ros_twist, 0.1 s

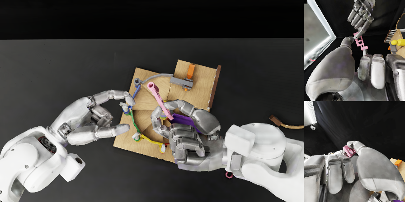R 383 16 386, 64 62 45, 60 -78 21, 4, tips -43 -88 190, -41 -98 190, -26 -77 96, -8 -80 90, 10 -86 79. L 365 86 348, -7 -99 12, 84 -12 -53, 55, tips -53 64 197, -52 129 197, -25 79 99, -6 81 93, 14 87 84. Camera 260 33 1030, 20 0 -98, 2 -100 0

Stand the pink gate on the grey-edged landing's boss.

right_twist: {linear: {x: -0.013, y: -0.021, z: -0.036}, angular: {x: 0.56, y: 0.93, z: -0.07}}
right_gripper: {position: 0.000}
right_thumb: {thumb_x: 0.000, thumb_y: 0.000, thumb_z: 0.000}
right_index: {index_x: 0.000, index_y: 0.000, index_z: 0.000}
right_middle: {middle_x: 0.000, middle_y: 0.000, middle_z: 0.000}
right_ring: {ring_x: 0.000, ring_y: 0.000, ring_z: 0.000}
right_little: {little_x: 0.000, little_y: 0.000, little_z: 0.000}
left_twist: {linear: {x: 0.000, y: 0.000, z: 0.000}, angular: {x: 0.00, y: 0.00, z: 0.00}}
left_gripper: {position: 0.058}
left_thumb: {thumb_x: 0.000, thumb_y: 0.000, thumb_z: 0.000}
left_index: {index_x: 0.000, index_y: 0.000, index_z: 0.000}
left_middle: {middle_x: 0.000, middle_y: 0.000, middle_z: 0.000}
left_ring: {ring_x: 0.000, ring_y: 0.000, ring_z: 0.000}
left_little: {little_x: 0.000, little_y: 0.000, little_z: 0.000}
